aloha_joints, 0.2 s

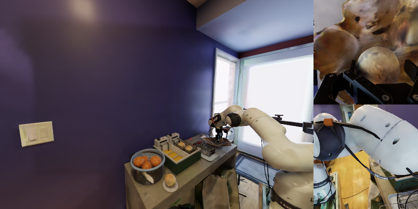R joints -46 60 -13 -63 4 124 -47, 434 -641 41, -10 -9 -99, 10 99 -10, 87. Camera 135 714 637, 70 -70 -12, -71 -71 -1
[-0.802, 1.049, -0.222, -1.094, 0.067, 2.157, -0.825, 0.99]

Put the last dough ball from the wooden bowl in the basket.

[-0.807, 1.058, -0.218, -1.083, 0.070, 2.181, -0.831, 1.00]
